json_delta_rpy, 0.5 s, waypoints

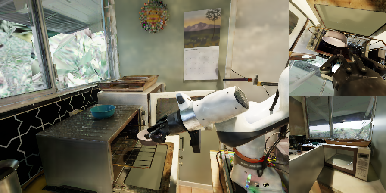R 408 253 222, 85 -15 -50, -1 96 -29, 32. Camera 220 762 499, 36 -91 -23, -93 -36 -4

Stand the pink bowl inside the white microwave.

{"arm": {"position": {"x": 13.6, "y": -3.9, "z": -43.5}, "rotation": {"roll": 0.6, "pitch": 0.9, "yaw": 0.6}}}
